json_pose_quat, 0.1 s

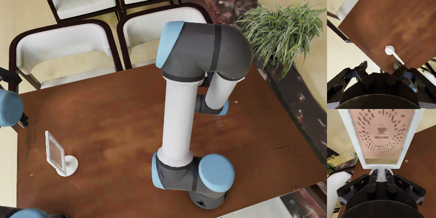R 442 -505 82, 22 -78 -58, -92 4 -40, 23. L 321 285 303, -2 0 -100, -68 -74 2, 85. Camera -188 -54 976, 51 -16 -84, -29 -96 0
{"right": {"position": [0.442, -0.505, 0.082], "rotation": [0.173, 0.549, -0.701, 0.421], "gripper": 0.023}, "left": {"position": [0.321, 0.285, 0.303], "rotation": [0.006, 0.932, -0.362, -0.010], "gripper": 0.085}}

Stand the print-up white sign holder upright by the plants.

{"right": {"position": [0.394, -0.542, 0.065], "rotation": [0.261, 0.581, -0.661, 0.397], "gripper": 0.000}}
